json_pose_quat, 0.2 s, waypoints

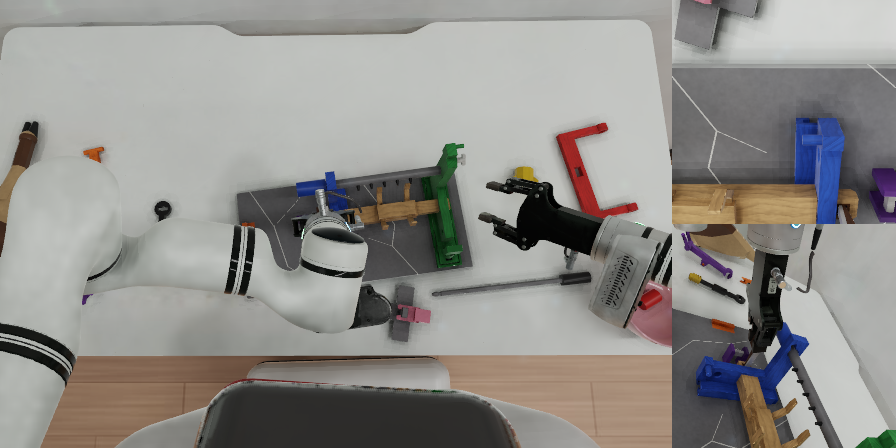R 321 -204 178, 46 75 -48, 82 -16 55, 39. L 324 33 101, 38 5 -93, -12 99 0, 18. Camera 145 3 861, 22 1 -98, -2 -100 -2
{"right": {"position": [0.321, -0.204, 0.178], "rotation": [0.089, -0.570, -0.642, -0.504], "gripper": 0.039}, "left": {"position": [0.324, 0.033, 0.101], "rotation": [0.193, -0.059, 0.979, 0.013], "gripper": 0.018}}

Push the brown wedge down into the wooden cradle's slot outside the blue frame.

{"right": {"position": [0.321, -0.204, 0.177], "rotation": [0.089, -0.570, -0.642, -0.505], "gripper": 0.040}, "left": {"position": [0.325, 0.033, 0.100], "rotation": [0.193, -0.060, 0.979, 0.014], "gripper": 0.000}}
